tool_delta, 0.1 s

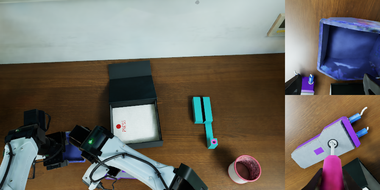R -113 821 168, 4 100 -1, -82 3 58, 21. L -288 842 213, 20 98 9, -19 -5 98, 67. Camera 941, -1 88 47, 100 1 0

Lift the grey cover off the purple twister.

R500506480496502504486 L477488497502505552499
